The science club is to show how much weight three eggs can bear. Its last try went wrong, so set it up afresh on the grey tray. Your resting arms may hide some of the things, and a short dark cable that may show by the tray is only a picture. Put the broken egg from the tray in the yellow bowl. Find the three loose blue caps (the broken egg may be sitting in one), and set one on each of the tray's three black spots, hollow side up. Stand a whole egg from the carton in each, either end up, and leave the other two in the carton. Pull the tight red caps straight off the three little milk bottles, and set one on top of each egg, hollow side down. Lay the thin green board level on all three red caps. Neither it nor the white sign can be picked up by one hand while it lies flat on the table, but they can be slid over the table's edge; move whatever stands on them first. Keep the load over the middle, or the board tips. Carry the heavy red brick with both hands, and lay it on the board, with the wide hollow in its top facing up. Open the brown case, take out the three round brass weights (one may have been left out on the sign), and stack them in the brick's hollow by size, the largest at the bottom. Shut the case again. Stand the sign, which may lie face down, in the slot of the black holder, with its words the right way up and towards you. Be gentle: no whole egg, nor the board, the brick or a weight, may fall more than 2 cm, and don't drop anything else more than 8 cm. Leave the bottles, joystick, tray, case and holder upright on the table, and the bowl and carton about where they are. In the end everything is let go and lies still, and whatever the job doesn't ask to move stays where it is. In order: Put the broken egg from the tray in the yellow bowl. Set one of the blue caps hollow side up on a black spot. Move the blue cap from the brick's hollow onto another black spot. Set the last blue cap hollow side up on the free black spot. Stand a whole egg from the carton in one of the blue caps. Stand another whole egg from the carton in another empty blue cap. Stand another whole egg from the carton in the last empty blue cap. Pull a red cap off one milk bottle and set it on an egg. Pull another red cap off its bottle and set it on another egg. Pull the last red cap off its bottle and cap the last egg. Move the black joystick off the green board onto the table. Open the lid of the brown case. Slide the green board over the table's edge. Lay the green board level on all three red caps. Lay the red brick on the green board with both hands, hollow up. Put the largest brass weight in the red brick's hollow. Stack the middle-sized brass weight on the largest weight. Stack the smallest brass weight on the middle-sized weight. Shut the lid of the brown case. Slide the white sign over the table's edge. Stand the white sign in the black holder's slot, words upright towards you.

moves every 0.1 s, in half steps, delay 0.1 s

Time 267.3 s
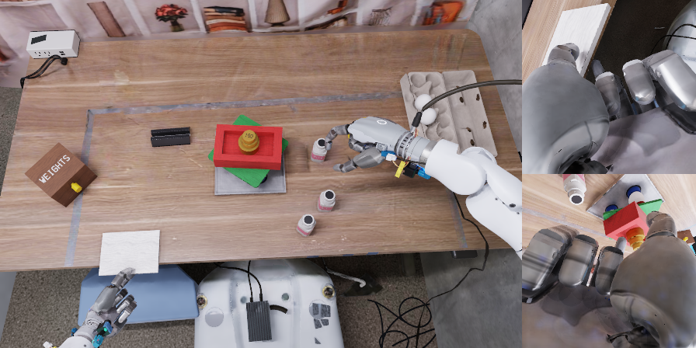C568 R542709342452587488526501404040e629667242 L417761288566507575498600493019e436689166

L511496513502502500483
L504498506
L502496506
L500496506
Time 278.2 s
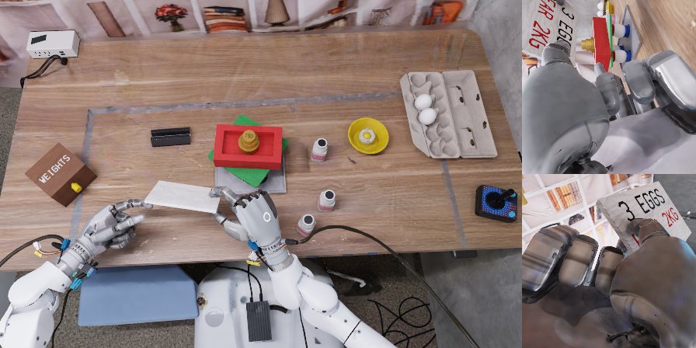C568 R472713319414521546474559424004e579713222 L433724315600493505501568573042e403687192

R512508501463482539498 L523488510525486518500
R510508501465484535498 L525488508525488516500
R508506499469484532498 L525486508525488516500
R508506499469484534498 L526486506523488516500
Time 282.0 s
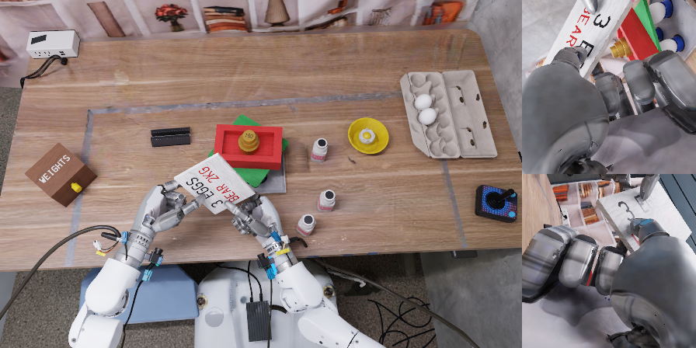C568 R480717320414451514512453412004e580713220 L468708321598512518478543588004e414692184

L500494500
L500496500
L500496500
L500496502
L500496502
L500496502
L500496502
L500496500
L500496500
L500496500
L500496500
L500496500
L500496500
L500496500
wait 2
R500500500500500498524
R500500500500500498524
R502502500500500500516
L500504500
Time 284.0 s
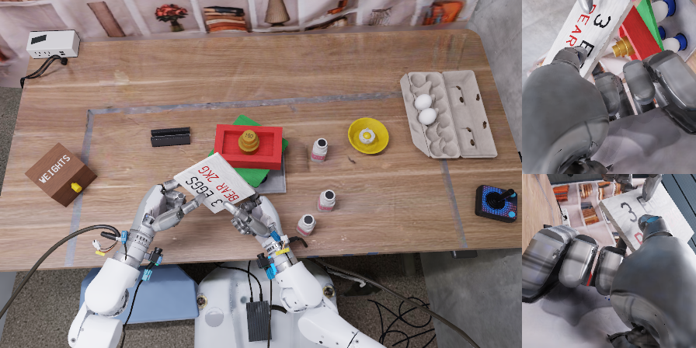C568 R480717320414451514512453412023e580713220 L468707321598511518479542588004e414692184

hold
hold
hold
R510506499500500500517 L473488506
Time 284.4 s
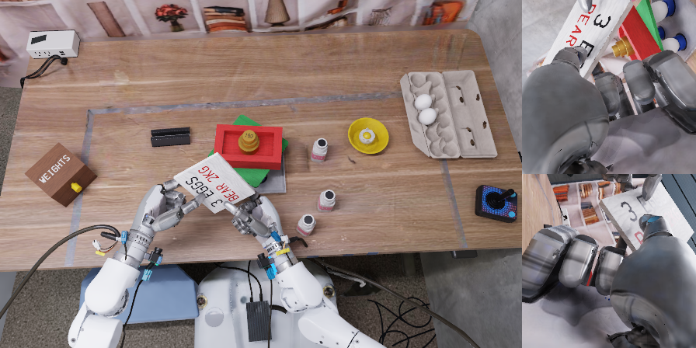C568 R480717320414451514512453412023e580713220 L467707321598511518478542588004e414692185

R520512496500500500517 L447474512500500502499
R531512486500500498515 L425482538502506524499
R534508479500500498508 L423498556503512544499
R541472489504500496505 L420502574504514556499
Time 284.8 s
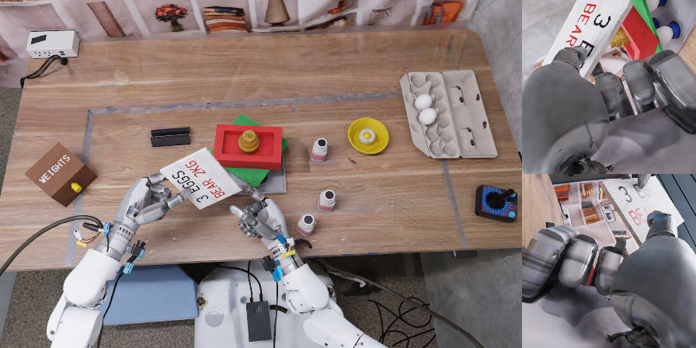C568 R485719317414451514512453412044e585711219 L456706326596525513477540589004e406688191

R548442504509498493500 L424504576503514558499
R573416518517498489500 L432506579503514558499
R593406521519498485500 L438508577503514558499
R606416528521498484500 L448512574503514558499
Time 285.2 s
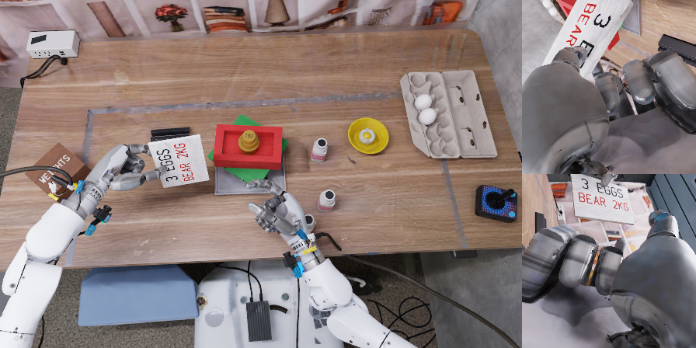C568 R499706319410457509511460409045e599705219 L443709341578562504473528592004e392680209

R612428531523498484500 L456516571501514558499
R616450529525498482500 L466520570501514558499
R616462529523498482500 L471520568501514558499
R628478530522498482500 L479522565502514556499
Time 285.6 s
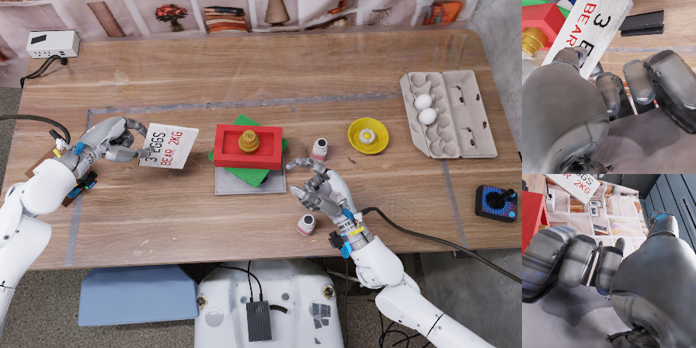C568 R521695325406466500509474404045e615693223 L435714354545589499472515595004e386671227

R638486529523498482500 L485522563502514554499
R646498528524498480508 L496520556502512550499e514510577
R648506528522498480508e528460526 L502518552502510548499e520516572
R621508523517500483506 L510524553502512550499
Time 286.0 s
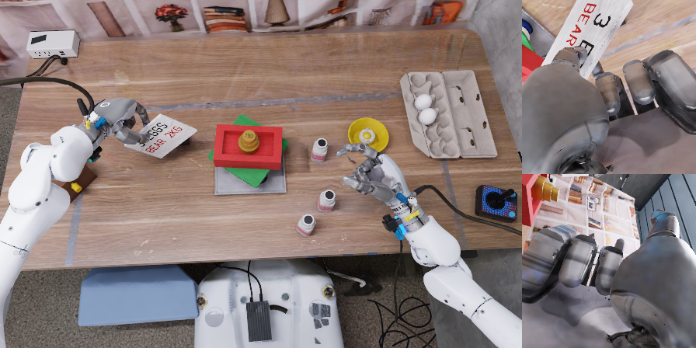C568 R546693329403476494510486401050e623684227 L431719364512599497476506597004e387669241

R589506519515500485500 L514526557502512554499
R545502510507500492500 L517532562501512560499
R517500509 L519538564501514564499
L520534554500512552499
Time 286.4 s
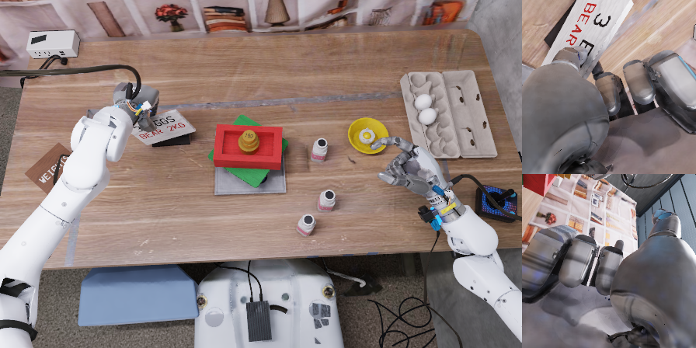C568 R561694332402483492509493401053e624681230 L432726375470595500483495598004e394672257

L517530541499510542499
L506516523498504524499
L504506506499502508499
L494496502
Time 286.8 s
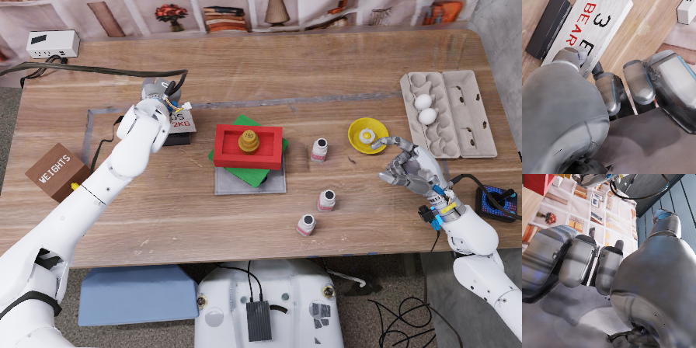C568 R561694332402483492509493401053e624681230 L435731382448586501490493599004e402674268

L496496502
hold
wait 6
L500510502500498500499
L502520504500496500499
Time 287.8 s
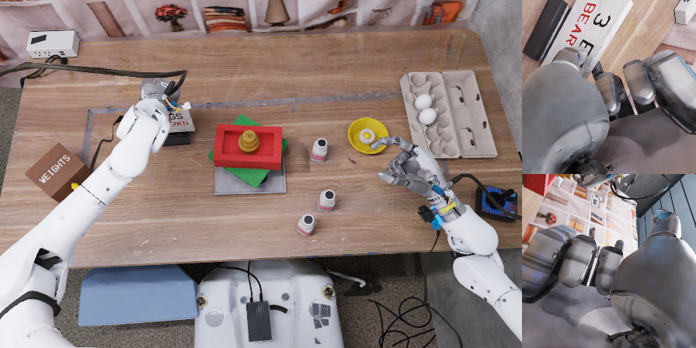C568 R561694332402483492509493401053e624681230 L434731382448585502490492599004e402674268

L504528500
L502530498
L500530498
L500528498
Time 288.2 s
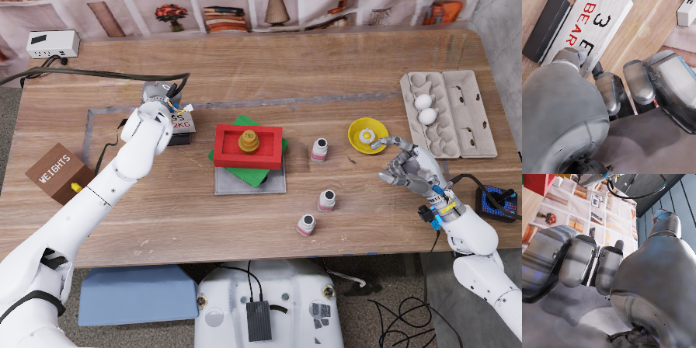C568 R561694332402483492509493401053e624681230 L435735383448585501489492599004e403675268

L502526496
L500526496
L502516498
L500508498
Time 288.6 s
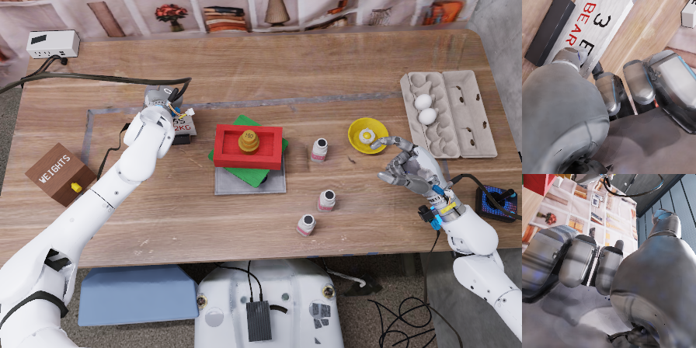C568 R561694332402483492509493401053e624681230 L435739383448585501489492599004e404677268

L502504498
L502504498
L502504498
L502504498
L502504498
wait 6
L500502498500500500534
L500502498500500500534
L500486498500500502530
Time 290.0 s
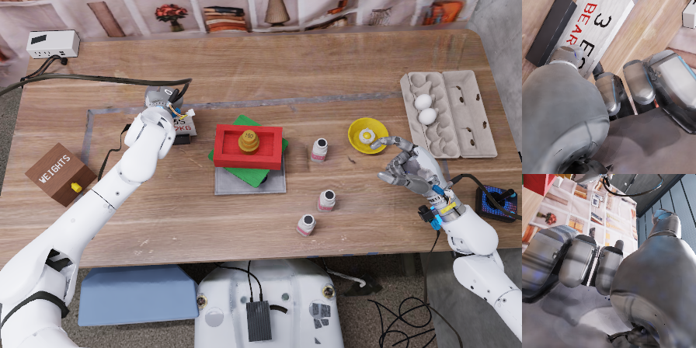C568 R561694332402483492509493401053e624681230 L435740383448585501489492599021e404677268

L500468504500500500513
L498436506502500500506
L496412506
L481404484496510496500
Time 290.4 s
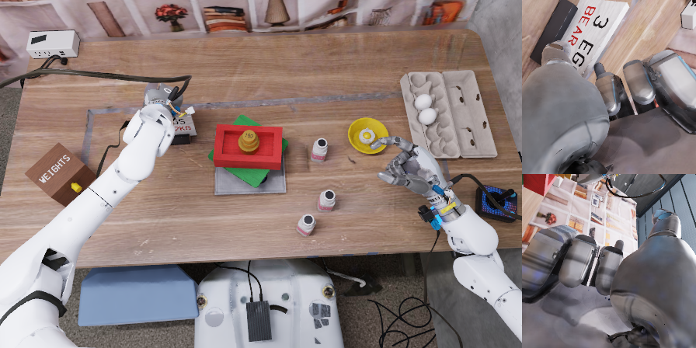C568 R561694332402483492509493401053e624681230 L435734381448585499488494599041e402675267

L463410461489518491500
L436414449487520491500
L436418445487522489500
L423424436485526489509
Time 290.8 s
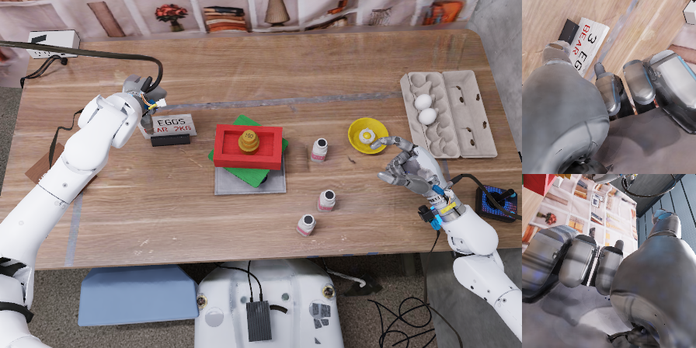C568 R561694332402483492509493401053e624681230 L427719369455589495504507600041e391662260

L413428429481528486509
L397434426479528486514
L391440425479528486511
L406454441485522491511
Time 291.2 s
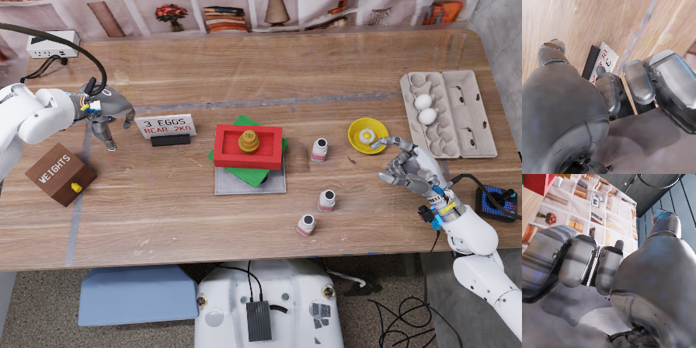C568 R561694332402483492509493401053e624681230 L413709354463592490525520595056e384651253

L425468456489514493507
L462482479494506496500e505502512
L484490499e503508508
L500494504
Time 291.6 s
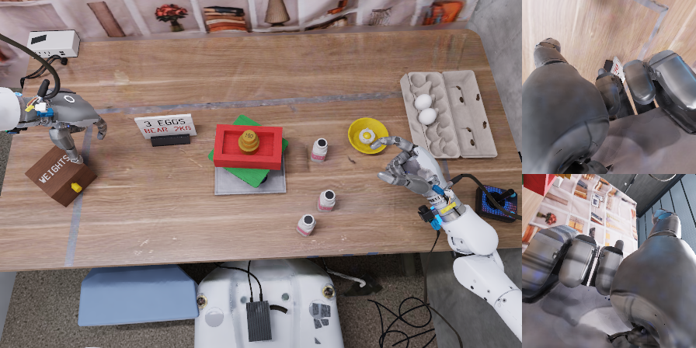C568 R561694332402483492509493401053e624681230 L402704346467593486534525591064e383648253

L498496502
L498494502
L498494502
L498494502
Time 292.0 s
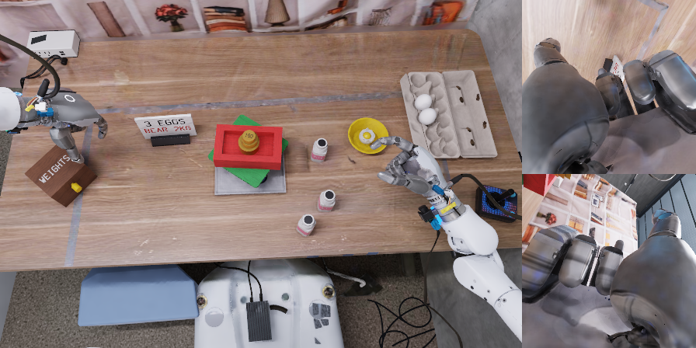C568 R561694332402483492509493401053e624681230 L401704346467593486534525591064e383648253

L498494502
L498494502
L498496502
L498496502
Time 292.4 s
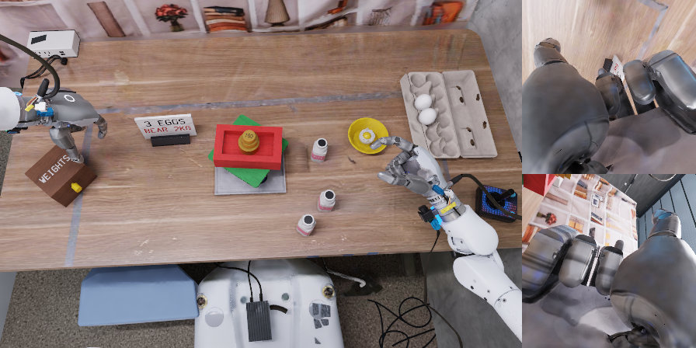C568 R561694332402483492509493401053e624681230 L401704346467593487534525591064e383648253

hold
hold
hold
hold
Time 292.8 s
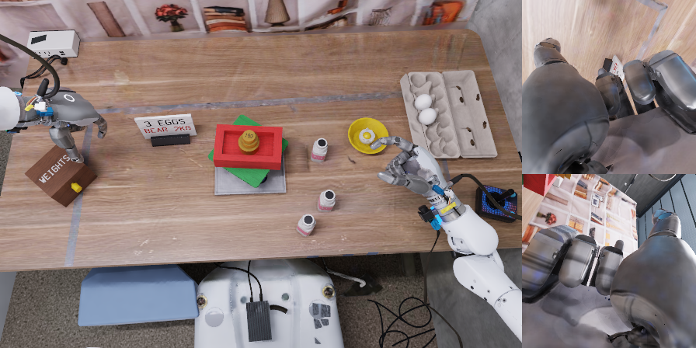C568 R561694332402483492509493401053e624681230 L401704346467593487534525591064e383648253

hold
hold
hold
hold
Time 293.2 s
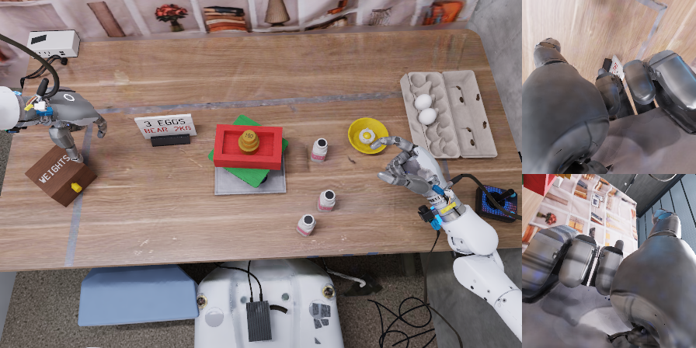C568 R561694332402483492509493401053e624681230 L401704346466593487534525591064e383648253

done
